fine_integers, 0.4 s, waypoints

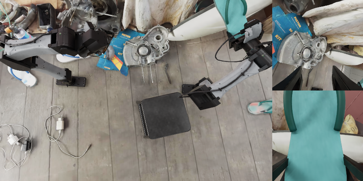R 230 -477 348, 92 29 -25, 38 -79 48, 75. L 156 124 314, 69 -37 -62, 41 -51 76, 48. Camera -204 -29 890, 19 1 -98, 7 -100 0
22986,-47699,34756,21917,9555,18361,7541,15648,12438,31392,21439,9342,7050,4829

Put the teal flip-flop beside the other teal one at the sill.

19553,-53065,34979,24713,2901,17378,3520,16423,19974,27798,23101,10158,4314,4826
